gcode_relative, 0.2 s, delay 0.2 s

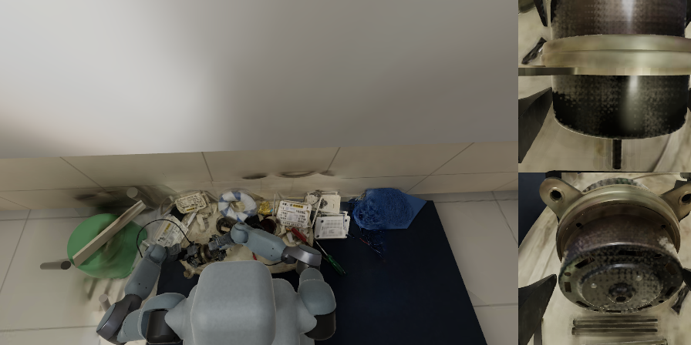R 296 204 63, -13 60 -79, 95 31 8, 100. L 284 245 42, 8 -67 -74, -97 -23 10, 100. Camera 32 -42 1548, 45 -3 -89, -4 -100 1

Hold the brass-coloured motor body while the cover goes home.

T1 G91 G1 X2.7 Y-17.0 Z28.2 A0.0 B0.0 C0.0 S101.4
T2 G91 G1 X-1.3 Y16.3 Z26.1 A0.0 B0.0 C0.0 S101.4
